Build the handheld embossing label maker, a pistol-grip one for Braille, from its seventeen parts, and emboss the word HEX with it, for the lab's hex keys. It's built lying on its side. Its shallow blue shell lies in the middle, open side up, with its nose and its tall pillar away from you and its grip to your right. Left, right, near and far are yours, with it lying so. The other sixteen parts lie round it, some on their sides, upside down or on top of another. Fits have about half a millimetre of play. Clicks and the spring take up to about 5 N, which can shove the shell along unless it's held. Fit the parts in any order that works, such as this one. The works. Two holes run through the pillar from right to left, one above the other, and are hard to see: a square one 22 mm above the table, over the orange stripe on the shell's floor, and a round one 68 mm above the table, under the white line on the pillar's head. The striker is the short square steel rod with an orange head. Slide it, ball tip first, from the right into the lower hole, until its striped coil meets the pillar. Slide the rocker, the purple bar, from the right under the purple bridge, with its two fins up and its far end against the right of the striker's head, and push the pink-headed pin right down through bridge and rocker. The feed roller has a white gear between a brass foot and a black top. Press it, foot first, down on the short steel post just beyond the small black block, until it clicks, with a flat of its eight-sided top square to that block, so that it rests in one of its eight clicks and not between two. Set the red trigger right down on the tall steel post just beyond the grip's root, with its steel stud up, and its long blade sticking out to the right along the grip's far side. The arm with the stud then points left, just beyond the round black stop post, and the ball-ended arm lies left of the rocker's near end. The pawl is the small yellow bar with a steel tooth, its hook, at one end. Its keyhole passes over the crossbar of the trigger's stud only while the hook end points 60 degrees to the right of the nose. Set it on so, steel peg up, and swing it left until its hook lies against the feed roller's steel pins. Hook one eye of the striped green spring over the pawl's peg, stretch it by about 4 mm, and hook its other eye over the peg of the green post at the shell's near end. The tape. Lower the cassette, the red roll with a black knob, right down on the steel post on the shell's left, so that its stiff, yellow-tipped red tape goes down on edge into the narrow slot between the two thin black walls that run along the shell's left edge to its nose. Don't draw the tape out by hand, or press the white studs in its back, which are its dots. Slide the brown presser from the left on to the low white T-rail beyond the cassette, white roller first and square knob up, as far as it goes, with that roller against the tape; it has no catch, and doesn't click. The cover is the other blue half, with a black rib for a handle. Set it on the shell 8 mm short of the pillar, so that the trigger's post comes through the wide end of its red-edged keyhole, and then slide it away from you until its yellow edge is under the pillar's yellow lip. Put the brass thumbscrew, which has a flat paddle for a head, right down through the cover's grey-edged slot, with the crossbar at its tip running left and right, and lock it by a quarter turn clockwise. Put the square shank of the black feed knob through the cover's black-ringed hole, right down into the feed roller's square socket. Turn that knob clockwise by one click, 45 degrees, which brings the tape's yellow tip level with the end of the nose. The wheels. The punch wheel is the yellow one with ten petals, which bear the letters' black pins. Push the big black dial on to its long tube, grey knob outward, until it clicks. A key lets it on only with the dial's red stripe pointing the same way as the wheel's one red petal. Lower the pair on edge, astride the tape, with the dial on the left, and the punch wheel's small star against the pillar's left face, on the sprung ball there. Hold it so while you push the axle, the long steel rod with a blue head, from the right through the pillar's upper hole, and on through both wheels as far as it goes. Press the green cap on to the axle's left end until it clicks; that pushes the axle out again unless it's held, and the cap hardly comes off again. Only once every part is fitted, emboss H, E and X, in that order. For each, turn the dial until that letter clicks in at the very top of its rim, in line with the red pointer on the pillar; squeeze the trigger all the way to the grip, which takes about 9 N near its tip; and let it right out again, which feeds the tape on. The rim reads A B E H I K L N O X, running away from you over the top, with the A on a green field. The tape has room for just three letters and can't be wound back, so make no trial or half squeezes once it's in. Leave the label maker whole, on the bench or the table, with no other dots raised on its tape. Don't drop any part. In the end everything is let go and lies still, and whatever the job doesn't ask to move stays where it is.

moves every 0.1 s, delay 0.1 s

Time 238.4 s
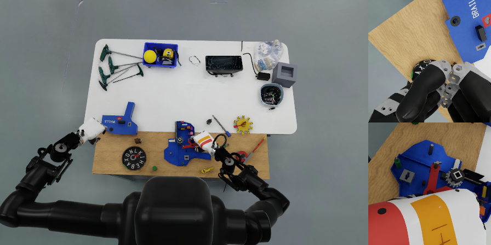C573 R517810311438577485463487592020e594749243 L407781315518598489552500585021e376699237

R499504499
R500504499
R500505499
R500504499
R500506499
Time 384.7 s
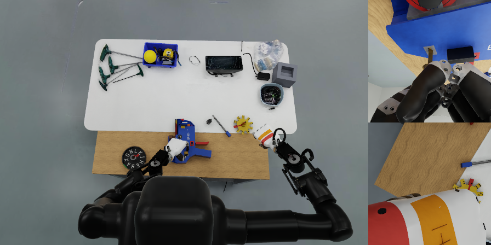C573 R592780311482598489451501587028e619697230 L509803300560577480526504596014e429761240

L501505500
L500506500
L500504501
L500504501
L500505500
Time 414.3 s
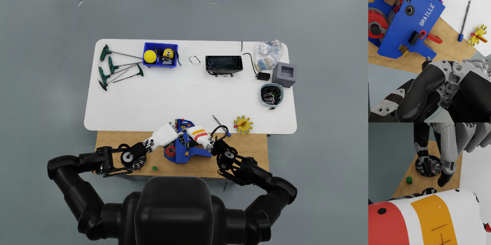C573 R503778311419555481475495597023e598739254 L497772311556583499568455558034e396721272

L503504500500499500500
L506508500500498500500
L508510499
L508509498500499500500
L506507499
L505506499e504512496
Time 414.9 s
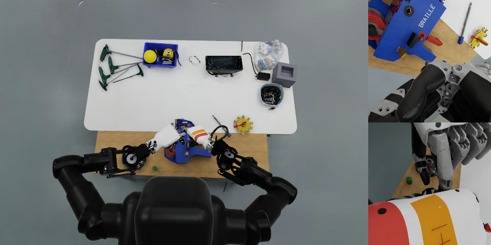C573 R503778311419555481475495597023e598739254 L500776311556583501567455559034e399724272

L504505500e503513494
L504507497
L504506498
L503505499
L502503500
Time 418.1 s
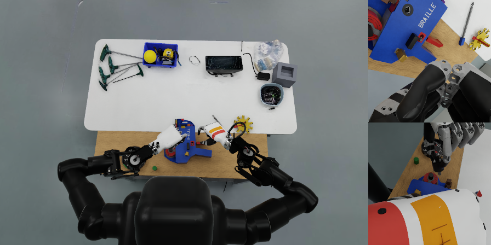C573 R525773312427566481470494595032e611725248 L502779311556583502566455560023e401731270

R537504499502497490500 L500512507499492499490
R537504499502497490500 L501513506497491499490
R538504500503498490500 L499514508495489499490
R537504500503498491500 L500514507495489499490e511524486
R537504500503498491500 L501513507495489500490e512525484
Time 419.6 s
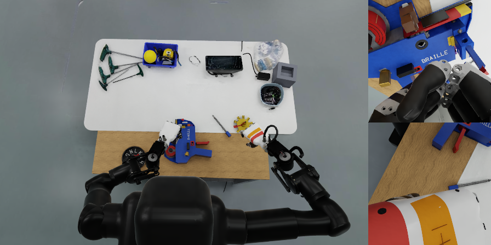C573 R578778311469594486455498589032e619700233 L499797323550586507523479595023e421754256

R524503498501499494500 L502512501491492500490
R514502499500499496500 L503508499494495500490
R511502499500499497500 L502509499496498500490
R511501499501499497500 L500511499
R512501499 L498512500498498500490
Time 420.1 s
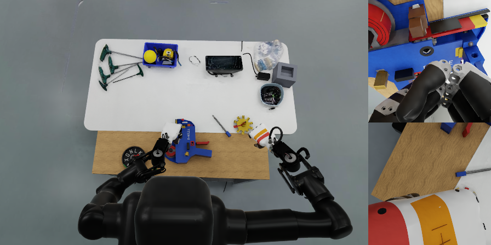C573 R587779311477597488453500588032e619697231 L500802323549587502515489598023e430758252

R510502499500500498500 L498510501
R507502499 L499507500e498498504
R506501499500500498500 L499506500e496498504
R507501499 L495504504
R508501499500499498500 L496506502
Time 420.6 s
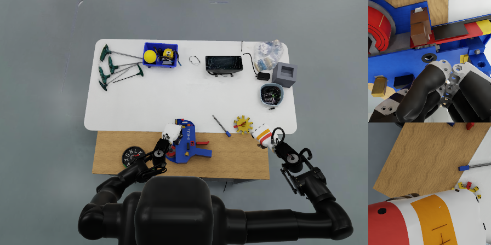C573 R590780311480597489452501588032e619696231 L500806323550587501514491599023e430758253

R508501499 L498506501
R505501499 L498505501
R503500499 L498502501
hold
hold
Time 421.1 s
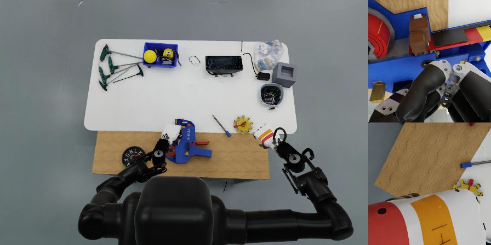C573 R592780311482598489451501587032e619696231 L500808324549587501514491599023e430758253

hold
hold
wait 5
L502500500499501500490
L502499500499503501490
L501501501
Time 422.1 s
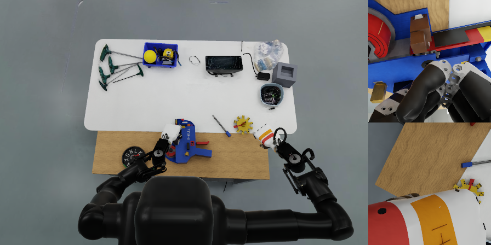C573 R593780311482598488452501587032e619696231 L500808323549587500515492599023e430758253

L500504502
L499506502
L499504502
L500502501e497497505
L500502501e497497506
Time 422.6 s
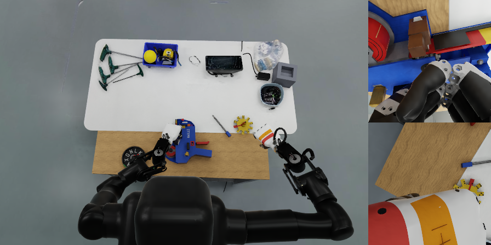C573 R593780311482598488452501587032e619696231 L500810323549587499516492598023e430757254

L500504501
L499506500
L500506500
L500504500
L500504500
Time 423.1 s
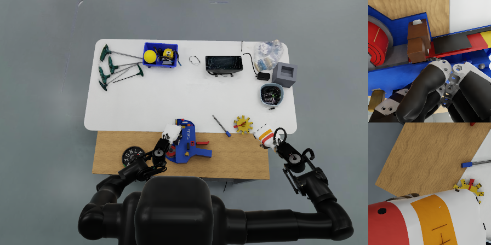C573 R593780311482598488452501587032e619696231 L500812324548587499516492598023e430757255

L500504500
L500503500
L500502500
L500500500
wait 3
L499500501
L499499501
hold
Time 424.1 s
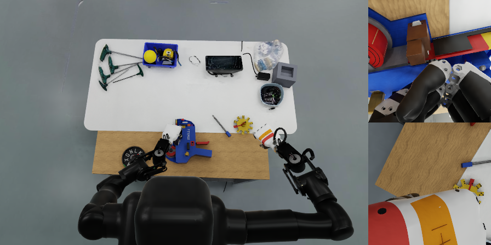C573 R593780311482598488452501587032e619696231 L500812324549587499516492598023e430757255

hold
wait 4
L499500501500507500490
L499500501500514500490
L499500501501516500490
L499500501501516500490
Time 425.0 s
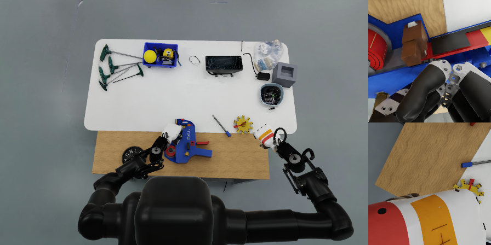C573 R593780311482598488452501587032e619696231 L500812324548587493528492596023e427755258

L499500501500516500490
L499500501500517501490e487483521
L499500501500517501490e489482522
L498499502500516500490
L498499502501516500490
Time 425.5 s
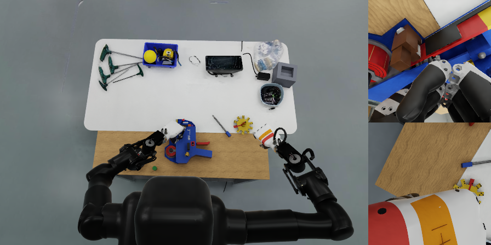C573 R593780311482598488452501587032e619696231 L500812324544587479555492583023e421748266

L498500502501516500490
L499500502500516501490
L499499502500516501490
L499499502501516500490
L500500503501516500490
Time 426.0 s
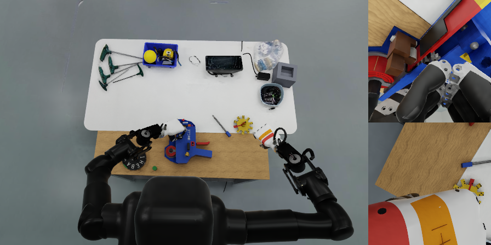C573 R593780311482598488452501587032e619696231 L500812324536587467577492563023e421742273

L500500503501510501490e508490512
L500500503501503501490e503494507
L500500502
L499500502
hold
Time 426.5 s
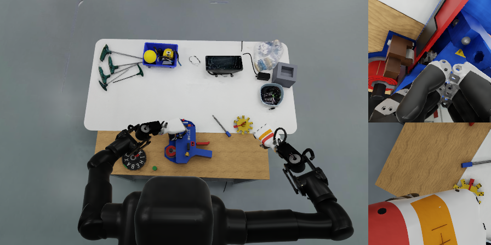C573 R593780311482598488452501587032e619696231 L500812324532587463584492554023e424739277

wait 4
L499500501500500500520
L499500501500500500520
L500500500500500500515
L500500499500500500505
hold
hold
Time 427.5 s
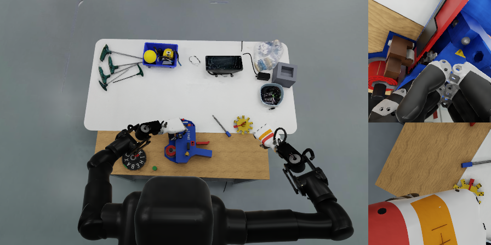C573 R593780311482598488452501587032e619696231 L499812325532588464584491554030e423739277

hold
R499504507501507502491 L501492499
R498508514501513504491 L501482498
R495512516500515505500 L494478496499495498516
R496511518500516505500 L486480493499490497516
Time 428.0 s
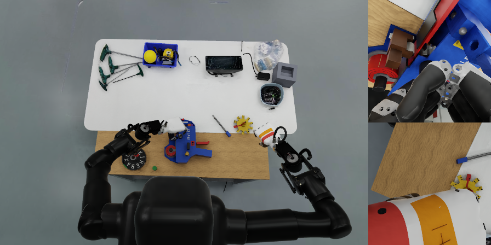C573 R593782314477597492463499593031e619699232 L500807324533587464583491555034e420738276

R495510519500517506500 L476493487498485497510
R495510519501517506500 L473501484498483497500
R495511519501516506500 L472506481497482497500
R495511519501516506500 L474505482497482496500
R495510520501517506500 L474505482497482495500
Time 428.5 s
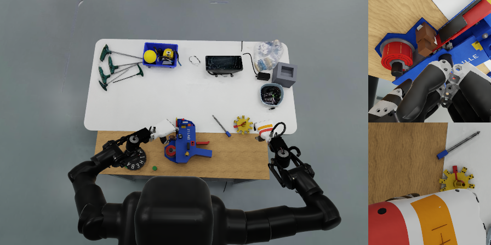C573 R592788324466594502497497600030e617711237 L488803319549584477560486579043e405741263

R495510520500517506500 L474505482497482495500
R494510520500516506500 L474506481496482496500
R494510520501516506500 L475505481497482496500
R494510520501516506500 L476504481497483496500
R494510520501517506500 L476505481497483495500
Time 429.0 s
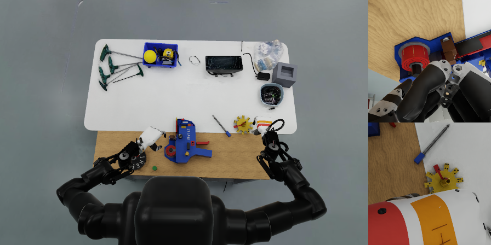C573 R591793332460591513525498597030e614721243 L477803314560579491533485593043e397743249

R494510520501517506500 L476505482497482495500
R493510520501516506500 L476505482497482496500
R494512517500513505500 L477504482497482495500
R493514514500509504500 L477504482497482495500
R494513508501504502500 L477504482497482496500e503504462
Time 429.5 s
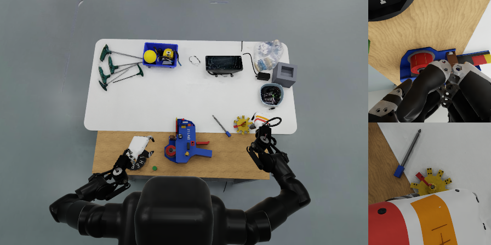C573 R590800341457587524550500586030e607731250 L464804307567574510500486599043e394743234

R494512504 L477503483497482496500e507505460
R497507501 L481506478496482494500
R498503500 L481505480497482494500
L480503483497482494500
L479503484497482495500e519503461
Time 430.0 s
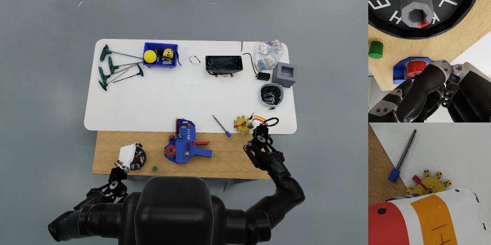C573 R589803343457586526552500585030e604734252 L452805301565570530467490594043e396744218

L479503484498482495500e525504457
L484507478496482493500
L484504482497483494500
L485502487498485495500e523501473
L488501490499488496500e527502473
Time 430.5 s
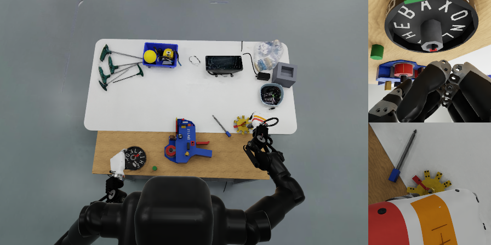C573 R588803343457586526552500585030e604734252 L440805295558566548439496579043e403744203

L496506489498491496500
L497508493499493497500
L495507496499494498500e523504488
Re501496503 L497505497499496498500e526504487
Re501496503 L504507496499497497500
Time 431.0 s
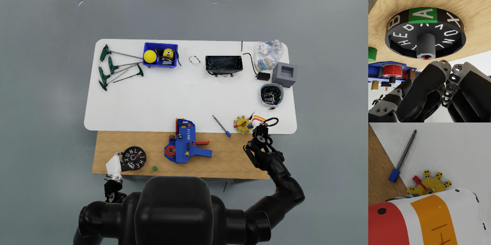C573 R588804343457586526552501585030e604734252 L436807293553565555428499570043e414746195

R502499500 L504507499
L504506501
L504505503e511504499
L503503502e512503498
L504502500
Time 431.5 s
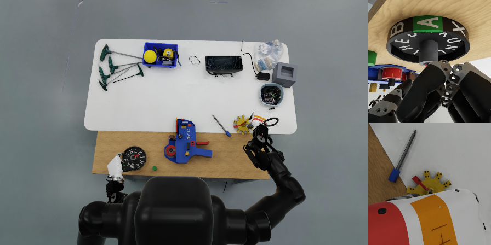C573 R588803343457586526552500585030e604733253 L436810293553564556427500569043e418747194

L503501499
L502501499
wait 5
R498506501
R497511502
R495515502
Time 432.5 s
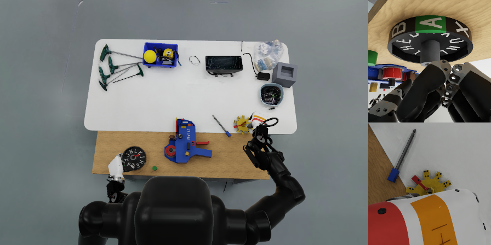C573 R588805343457586526552500585030e604733253 L437810293553564556427500569043e420747194

R496513502
R496511501
R497509501
R497508501
R497508501
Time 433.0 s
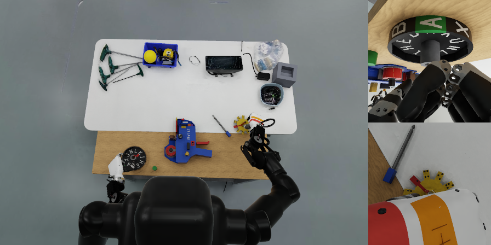C573 R587810344457586526552500585030e601736254 L437810293553564556427500569044e420747194

R498506501
R498505501
R498506501
R497505500
R498502500
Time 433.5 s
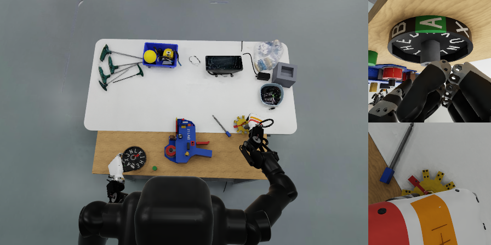C573 R587813344457586526552500585030e599737255 L437810293553564556427500569044e420747194

R499501500499500500474
R499501500499500500474
R499501500500500500491
R499501499500500500491
R500501499500500500491
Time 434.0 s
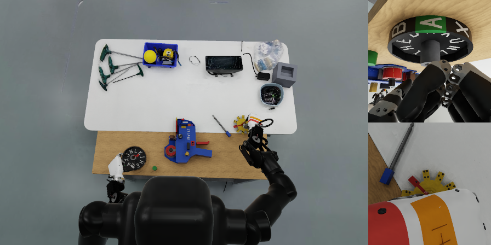C573 R586813344457586526552500585014e599737255 L437810293553564556427500569044e420747194

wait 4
R500491500
R500482500
R496470496500495500491
R491464491500491500491
R487470484501486499491
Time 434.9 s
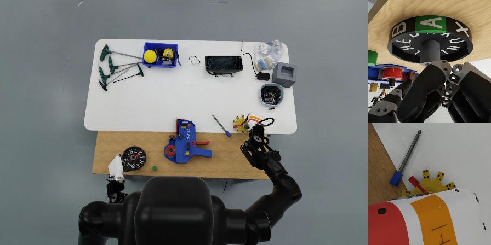C573 R584805342455586523548502588014e603734253 L437810293553564556427500569044e420747194

R483479479501482499491
R481486476500481500491
R482487477500482499491
R482490476500482499491
R481492477500481500491
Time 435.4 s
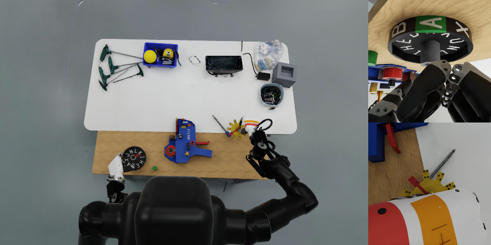C573 R572795330450586507515500599014e611725246 L437810293553564556427500569044e420747194

R482494477500481499491
R482494477500482499491
R481495476500482500491
R481496477500481500491
R481497477500481499491e504487500
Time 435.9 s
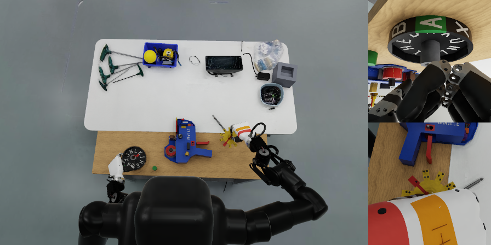C573 R563793319450586491484500599014e615719243 L437810293553564556427500569044e420747194

R481497478500482499491e503488501
R480497480500482500491
R480498479500481500491
R480500478501481500491
R480500479501482500491
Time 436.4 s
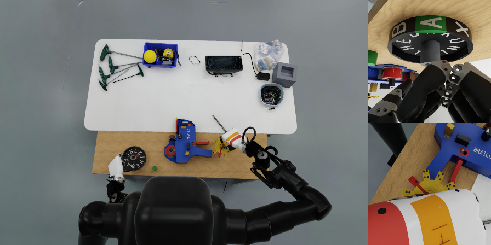C573 R552793307456586475451501587014e615716243 L437810293553564556427500569044e420747194

R479501479500482500491
R478502479500481500491
R477503479500481500491
R477504479500481500491
R477505479500481501491
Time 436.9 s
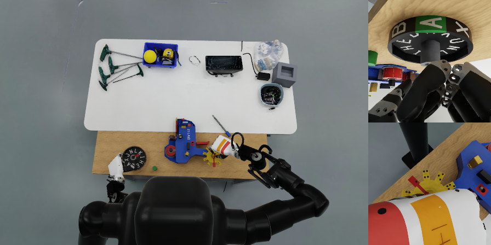C573 R541795294469586460423501563014e614718247 L437810293553564556427501569044e420747194

R478506479500481501491
R478507479501481501491
R477509479501481500491
R479511482500484500491
R482511486500487501491
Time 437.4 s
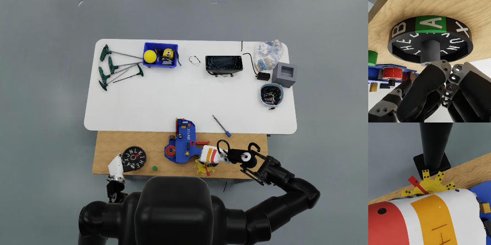C573 R531800284482586453407501537014e610722252 L437810293553564556427500569044e420747194

R486510489500489501491
R492505494500494500491e494498513
R496506499e496495511
R499509502501498500491
R499510500
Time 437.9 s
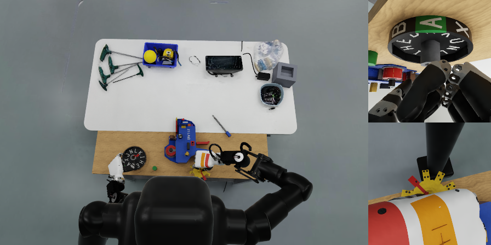C573 R527804280488586451403501525014e607724257 L437810293553564556427501569044e420747194

R499508500
R499505499
R499505500e497496507
R500507501e496496509
R501507503
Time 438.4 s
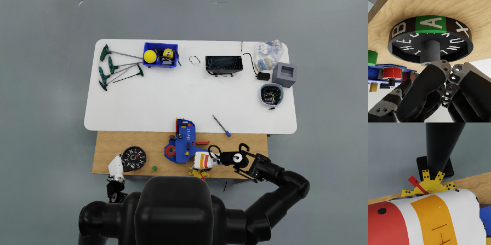C573 R526808279488586450403500524014e605725259 L437810293553564556427501569044e420747194

R500505502
R499502501
hold
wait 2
R500502501
R500504501
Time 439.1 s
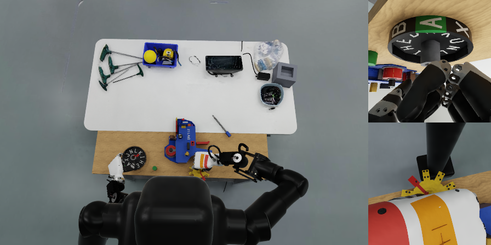C573 R526810280488586451403500524014e604725260 L437810293553564556427501569044e420747194

R501506501
R501506501
R500505500
R500504500e498496506
Re498495506
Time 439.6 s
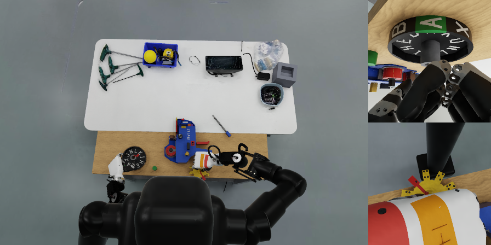C573 R526813280488586451403500524014e603726261 L437810293553564556427501569044e420747194

hold
R500500500
hold
hold
hold
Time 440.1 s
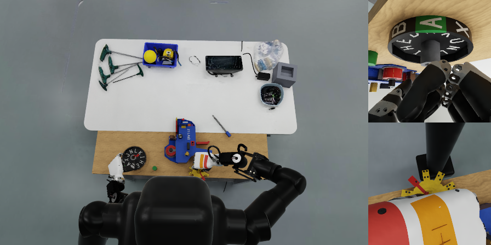C573 R526813280488586451403500524014e603725262 L437810293553564556427501569044e420747194

hold
R501500500500500500526 L501505502
R501500500500500500526 L503510503
R501491502500500500516 L504513506
R501482504500500500505 L505514507501501500500
R510476510501503500500 L504511507
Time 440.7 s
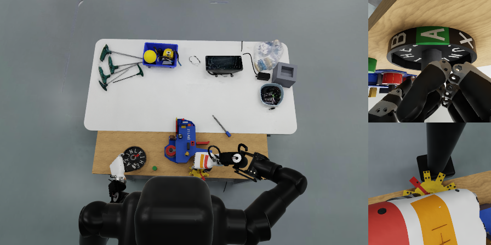C573 R526811280488586450403501524027e604724262 L438815293553564555428501569044e421749195

R519475514502506499500 L503509506
R518481512502506498500 L502505505
R521486513503507498500 L502503504
R528487514504510498500 L502503503
R532487516504511498500 L502503503e496502506
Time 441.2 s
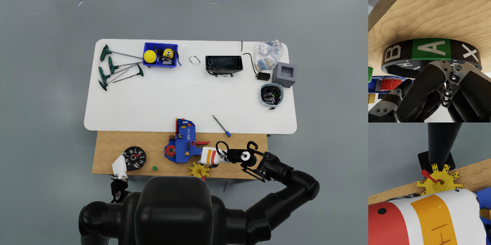C573 R535801285485588455406502534027e610715257 L439819295553564555428501569044e422751198

R532488514503511497500e511479485 L501501503e495502505
R532488515504511497500 L497499503
R532488516504511497500 L497499502
R532488516504511497500 L498499502500499501460
R532487515504511497500 L499500501500499501460
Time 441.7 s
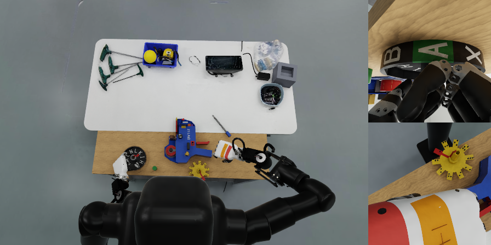C573 R551796292482591463414504552027e615706249 L440820295553564555428500569037e422751199

R531488514504511498500 L501499501500500500477
R532488515504511498500 L501499501500500500477
R532488515503512497500 L500499501500500500477
R533488516504512497500 L500500500
R532488515504511497500
